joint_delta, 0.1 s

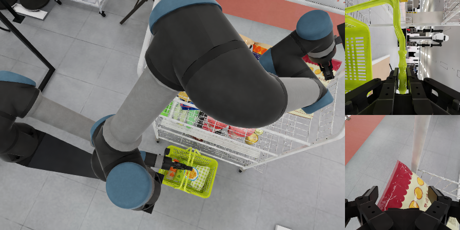R joints -225 -56 94 -166 -102 19, 604 -743 1040, 27 -58 -77, -92 -38 -4, 85. L joints -269 47 25 -246 -84 -91, 171 -413 445, 12 -99 -12, 1 -12 99, 12. Camera 24 -364 1710, 31 11 -94, 32 -95 0

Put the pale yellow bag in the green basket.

R505511496500493430501 L500500500500500500488
